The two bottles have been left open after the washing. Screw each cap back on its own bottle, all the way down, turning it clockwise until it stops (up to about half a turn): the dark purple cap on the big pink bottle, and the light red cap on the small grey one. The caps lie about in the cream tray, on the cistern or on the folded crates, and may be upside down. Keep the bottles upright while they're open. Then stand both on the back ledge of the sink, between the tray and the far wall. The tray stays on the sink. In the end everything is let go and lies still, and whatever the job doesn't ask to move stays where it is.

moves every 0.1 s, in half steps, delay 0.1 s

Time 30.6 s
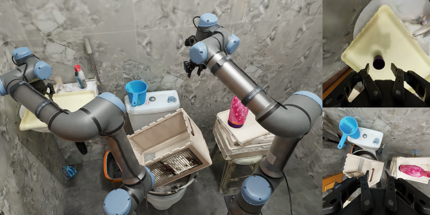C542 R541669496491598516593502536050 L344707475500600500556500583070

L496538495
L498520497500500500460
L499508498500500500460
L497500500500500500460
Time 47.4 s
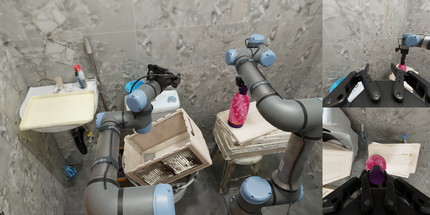C542 R622708515502600495596500529045 L513650477547516587588500452070

R500506500500546497490
R500504497499546498490
R502508499500566497490
R500506497500546497490
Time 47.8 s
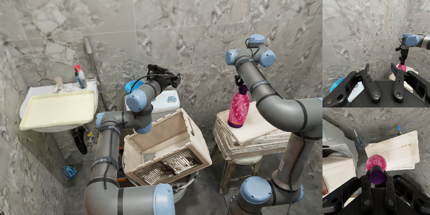C542 R622708516502600495599499512045 L513650477547516587588500452070

R502508499499572496490
R500506497499550496490
R500508497501584494490
R500508497500552497490
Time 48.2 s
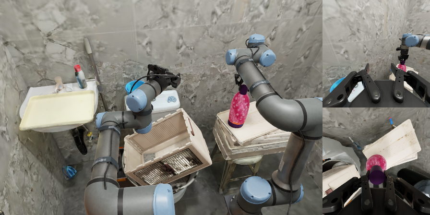C542 R622708516502600495599497487045 L513650477547516587588500452070

R500510497501580494490
R502510496501580494490
R502508496499550496490
R503508498500546497490
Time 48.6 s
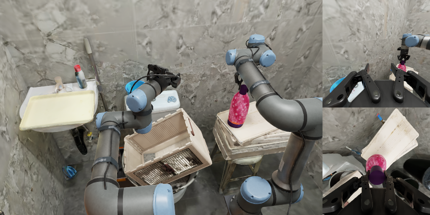C542 R622708516502600495584495446045 L513650477547516587588500452070

R503506498500546497490
R502506496499546498490
R500504497498546497490
R500504497498546497490
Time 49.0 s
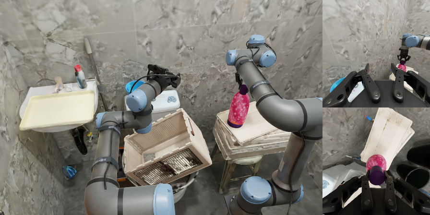C542 R622709515502600495565495424045 L513650477547516587588500452070

R502504499499544496490
R502506499500544497490
R502506499500544497490
R500506497500546497490
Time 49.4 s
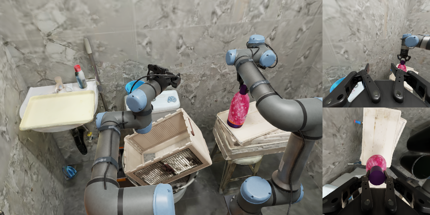C542 R622709516502600495541494409045 L513650477547516587588500452070

R500504497500546497490
R500504497500546497490
R500502497500546497490
R500504497500546497490
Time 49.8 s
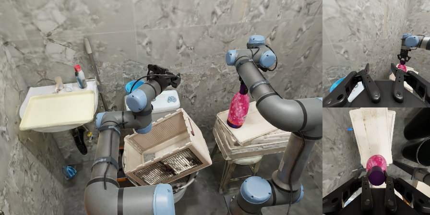C542 R622709516502600494513494401044 L513650477547516587588500452070

R500504497499546498490
R500504497499544498490
R500504497499546498490
R500504497500546497490
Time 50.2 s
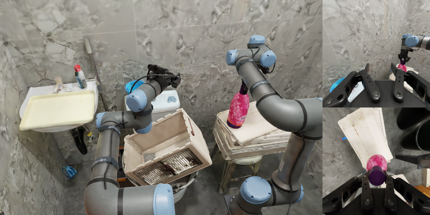C542 R623709515502600494484494401044 L513650477547516587588500452070

R500504497500546497490
R500506497500544497490
R502506499499544496490
R500504497499530498490
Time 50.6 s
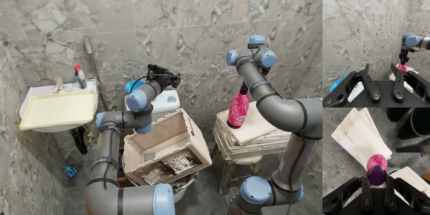C542 R623709515502600494457496410044 L513650477547516587588500452070

R500504497499514498490
R499504498
R500506500
R500500500
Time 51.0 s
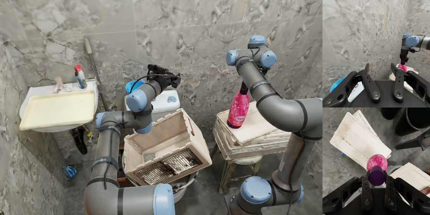C542 R623709515502600494451496413044 L513650477547516587588500452070

hold
R500498500
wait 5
R500482500 L524500509502500499500
R500464500 L550498517503502498500
